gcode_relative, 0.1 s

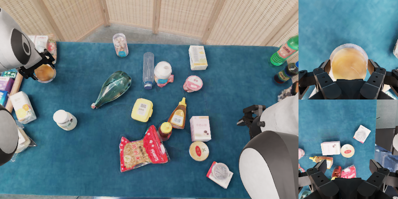R 332 -252 312, 1 2 -100, -100 1 -1, 85. L 636 469 71, -1 0 -100, -72 69 0, 73. Camera 228 1 829, 37 0 -93, 5 -100 2

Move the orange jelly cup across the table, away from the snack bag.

T2 G91 G1 X0.1 Y-0.3 Z-0.1 A0.0 B0.0 C0.0 S32.6
